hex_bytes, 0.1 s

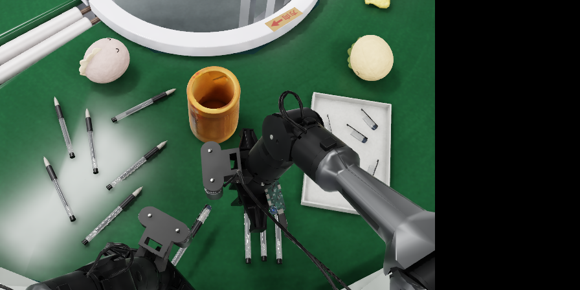R 47 765 299, -28 96 -1, 8 1 -100, 24. L -67 796 182, 23 92 30, -87 6 49, 5. Camera 850, 2 89 45, 100 -2 0

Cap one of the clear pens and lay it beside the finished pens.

8817B87EF81E81789EB027B17A28327A97FB791FFF
